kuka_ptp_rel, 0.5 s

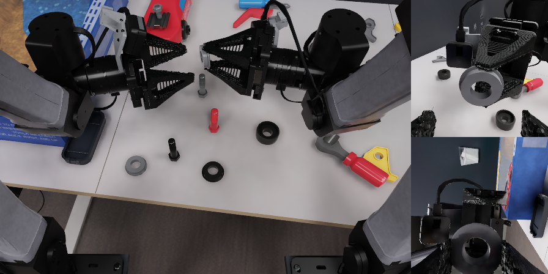R joints 12 100 29 73 -66 92, 307 -7 174, 21 98 0, 1 0 -100, 39. L joints -5 96 27 62 71 3, 302 40 165, 24 -97 -3, -97 -24 5, 68. Camera -84 -3 555, 53 1 -85, 1 -100 -1

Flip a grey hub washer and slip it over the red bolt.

R: GRIP(0.0)
L: PTP_REL {A1 -0.09, A2 -0.53, A3 -0.19, A4 -0.87, A5 -0.31, A6 0.59}
L: GRIP(68.6)
